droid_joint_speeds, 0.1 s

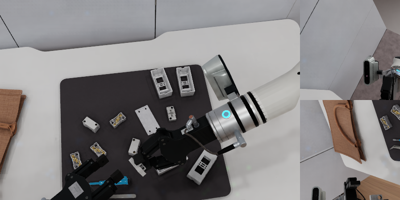R joints 43 87 42 63 -36 63 7, 266 23 212, -22 90 -38, -31 -43 -85, 20. L joints -12 -82 -5 -73 -42 -70 156, 257 87 217, 55 -83 2, -74 -48 48, 48. Camera 92 34 789, 45 -6 -89, -13 -99 0

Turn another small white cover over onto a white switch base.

[0.00, 0.10, 0.15, -0.34, 0.20, 0.33, -0.08, 1.00, 0.06, -0.14, 0.01, 0.15, 0.04, -0.20, -0.05, 0.21]
